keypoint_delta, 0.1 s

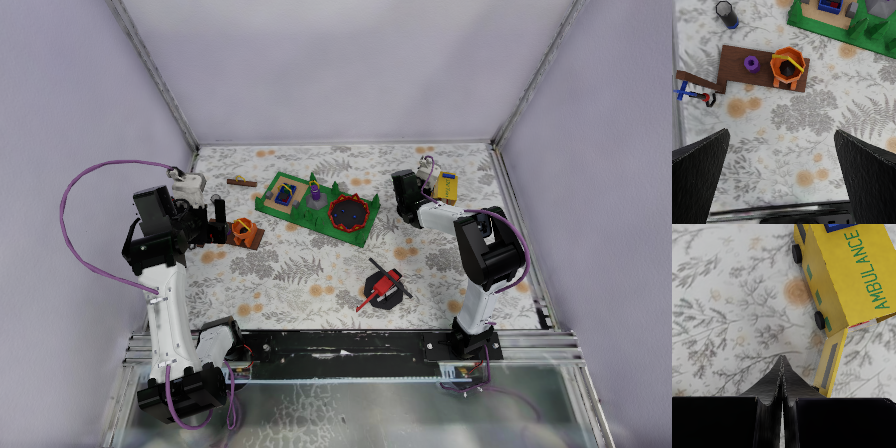R 249 885 619, 42 51 75, 87 0 -49, 0. L -327 702 414, 6 64 76, 100 0 -8, 88. Camera 965, -2 86 51, 100 2 0

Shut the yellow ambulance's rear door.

R501510495500499500500499500 L500500500504500500495500500
